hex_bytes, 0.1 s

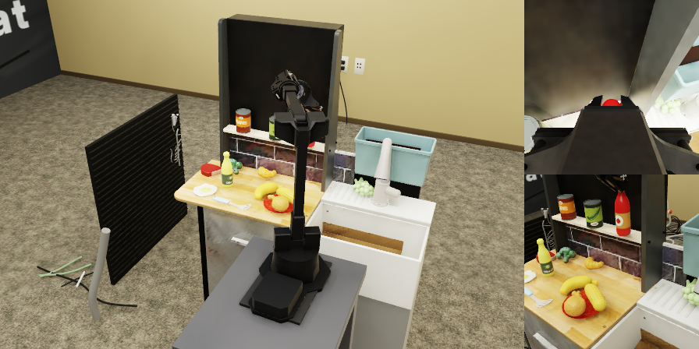R 131 525 1284, 46 70 54, 77 0 -64, 16. Camera 776, 0 49 87, 100 0 0

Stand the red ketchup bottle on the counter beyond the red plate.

7B281B7B9800800800FFF
